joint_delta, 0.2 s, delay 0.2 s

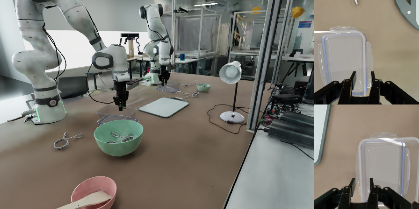R joints 19 2 17 -153 -2 155 23, 332 -274 67, 0 0 -100, 28 -96 0, 37. L joints -20 -17 -28 -174 -20 157 -22, 225 332 70, -1 0 -100, -11 -99 1, 36. Camera 1078 -961 465, -55 76 -36, 81 58 -1

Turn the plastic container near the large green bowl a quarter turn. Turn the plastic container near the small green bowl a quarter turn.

R500500500500500500500499 L498494501498499497501501
